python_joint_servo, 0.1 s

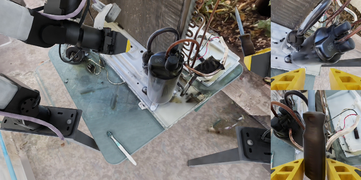R joints -15 51 14 -22 -47 -33, 208 -238 365, 53 62 -58, 61 -75 -25, 26. L joints -24 78 21 12 33 -16, 237 109 349, 32 -72 -61, -48 -68 55, 29. Camera -89 7 722, 44 12 -89, 13 -99 -7
right.servo_j([-0.268, 0.898, 0.240, -0.379, -0.826, -0.576])
right.gripper.move(0.026)
left.servo_j([-0.418, 1.365, 0.359, 0.202, 0.568, -0.274])
left.gripper.move(0.029)

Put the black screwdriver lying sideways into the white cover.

right.servo_j([-0.398, 1.170, 0.331, -0.361, -0.869, -0.864])
right.gripper.move(0.000)
left.servo_j([-0.358, 1.475, 0.384, 0.149, 0.569, -0.156])
left.gripper.move(0.027)
